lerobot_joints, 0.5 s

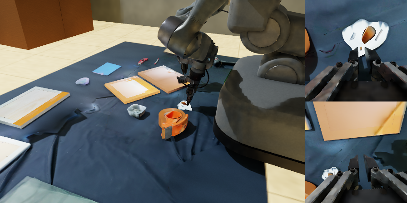R joints -34 42 -36 95 140 -17 70, 304 -205 109, -13 7 -99, -48 -88 0, 12. L joints 35 -70 66 -90 -107 -1 -69, 209 -14 28, 15 0 -99, 0 -100 0, 13. Camera -72 957 610, 39 -78 -50, -89 -45 0
{"right_j1.pos": -34.0, "right_j2.pos": 42.0, "right_j3.pos": -36.0, "right_j4.pos": 95.3, "right_j5.pos": 139.9, "right_j6.pos": -17.1, "right_j7.pos": 70.0, "right_grip.pos": 12, "left_j1.pos": 35.1, "left_j2.pos": -70.0, "left_j3.pos": 66.2, "left_j4.pos": -90.3, "left_j5.pos": -107.0, "left_j6.pos": -0.6, "left_j7.pos": -69.4, "left_grip.pos": 13}

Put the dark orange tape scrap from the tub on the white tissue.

{"right_j1.pos": -34.0, "right_j2.pos": 42.0, "right_j3.pos": -36.0, "right_j4.pos": 95.3, "right_j5.pos": 139.9, "right_j6.pos": -17.1, "right_j7.pos": 70.0, "right_grip.pos": 13, "left_j1.pos": 34.0, "left_j2.pos": -67.2, "left_j3.pos": 65.8, "left_j4.pos": -99.9, "left_j5.pos": -107.7, "left_j6.pos": -1.5, "left_j7.pos": -76.0, "left_grip.pos": 13}
